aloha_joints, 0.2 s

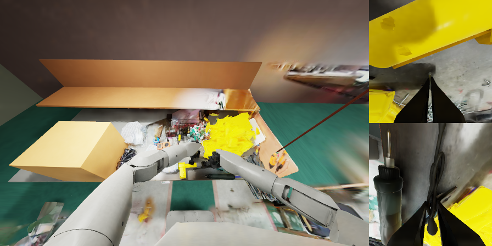R joints -28 -37 67 77 32 -24 60, 473 -180 30, 0 0 -100, 97 24 0, 23. L joints 49 10 -95 -47 -69 -44 36, 556 -24 13, 0 -1 -100, 29 96 -1, 4. Torso joints -65. Base. Camera 159 59 943, 66 0 -75, 0 -100 0
[0.860, 0.166, -1.663, -0.823, -1.207, -0.773, 0.629, 0.04, -0.482, -0.637, 1.166, 1.347, 0.559, -0.426, 1.049, 0.25, -0.065, 0.000, 0.000, 0.000]

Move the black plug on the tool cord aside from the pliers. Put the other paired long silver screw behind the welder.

[0.856, 0.186, -1.635, -0.886, -1.184, -0.779, 0.695, 0.00, -0.478, -0.655, 1.165, 1.393, 0.560, -0.437, 1.055, 0.10, -0.065, 0.000, 0.000, 0.000]
